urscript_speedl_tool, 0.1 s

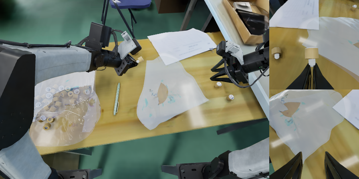R 299 431 284, -58 80 14, 32 7 94, 39. L 12 479 363, 74 59 32, 43 -6 -90, 7. Camera 551, 2 89 45, 100 -3 0

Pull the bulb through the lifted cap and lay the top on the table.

speedl(in_tool([-0.107, 0.084, -0.040, -0.20, -0.35, 0.26]), a=5) # right
rq_move(152) # right
speedl(in_tool([-0.015, -0.088, 0.047, 0.15, -0.37, -0.09]), a=5) # left
rq_move(255) # left
